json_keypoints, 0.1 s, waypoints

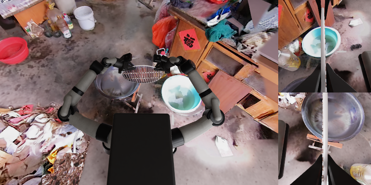R 444 -88 686, 12 68 -73, 99 2 17, 7. L 440 51 697, 10 -84 -52, -99 -2 -17, 7. Camera -190 6 1505, 49 1 -87, 3 -100 1
{"right": {"points": [430.2, -168.6, 773.6, 430.8, -87.8, 683.9, 457.3, -87.3, 688.5]}, "left": {"points": [427.3, 152.9, 760.2, 426.6, 51.3, 694.9, 453.0, 51.7, 699.5]}}

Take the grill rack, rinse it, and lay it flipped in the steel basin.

{"right": {"points": [430.0, -167.2, 773.3, 434.3, -87.6, 683.1, 454.0, -87.3, 686.5]}, "left": {"points": [426.4, 152.9, 760.1, 411.5, 50.9, 692.7, 466.7, 52.0, 701.9]}}
